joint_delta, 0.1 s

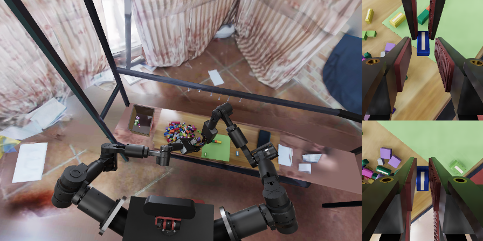R joints -47 76 79 -80 41 110 96, 475 -155 73, -5 6 -100, -81 -58 0, 14. L joints 36 91 -26 -81 -18 55 -45, 454 -126 77, 40 -57 -72, -82 -57 -1, 28. Camera -89 -27 1435, 46 3 -89, 10 -99 2

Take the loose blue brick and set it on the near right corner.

R482465502477528502427498 L500484491477496507505502
